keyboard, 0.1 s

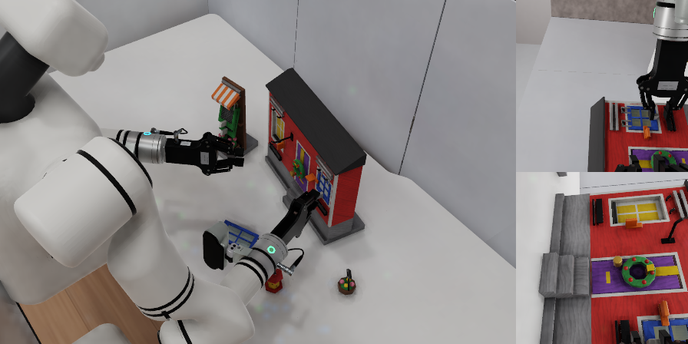R 102 873 736, 57 6 82, 6 -100 3, 23. L -37 808 787, 99 3 -10, -4 100 -6, 20. Camera 989, 0 73 68, 100 0 0

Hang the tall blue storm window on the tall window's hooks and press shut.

R> a1 s1 z5 L> a5 w2
